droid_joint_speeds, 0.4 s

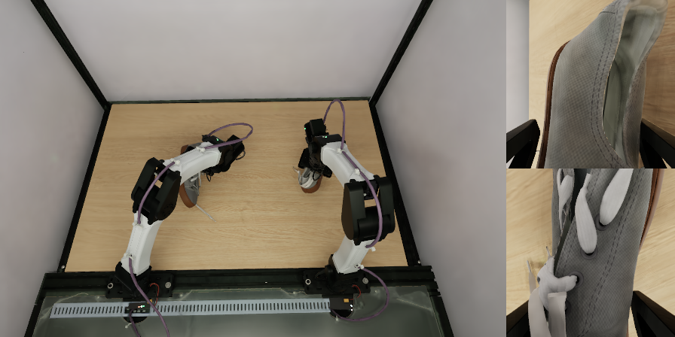R joints 9 101 72 -47 9 31, 373 -277 81, 27 -12 -95, -40 -92 0, 65. L joints -36 131 100 -66 -52 -30, 414 169 72, 42 68 -60, 2 -67 -74, 77. Camera -141 -50 978, 50 0 -87, -2 -100 -1

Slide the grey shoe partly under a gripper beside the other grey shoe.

[-0.09, -0.15, -0.14, -0.03, -0.06, -0.23, 0.72, -0.24, 0.64, 0.78, -0.54, -0.08, -0.27, 0.61]
